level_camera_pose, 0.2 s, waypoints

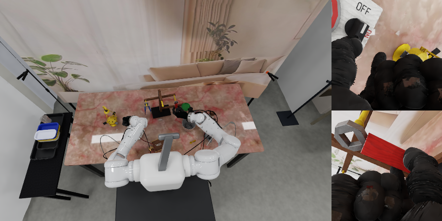R 65 1261 766, -19 41 89, 98 -1 21, 16, tips 17 -129 196, 10 -162 195, 8 -122 129, 21 -120 123, 32 -118 111. L -339 1339 634, -6 99 -12, -82 2 58, 29, tips -9 121 189, -9 166 191, -1 122 125, 9 123 120, 18 125 101. Camera 1426, -1 86 51, 100 2 0
R516815442481541589598499521016t500500500i500500500m500500500r500500500l500500500 L415835409494599488418502558029t500500500i500500500m500500500r500500500l500500500

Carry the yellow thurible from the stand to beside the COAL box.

R516815442481541589598499521000 L414833405494600502422494563042t497497501i498503501
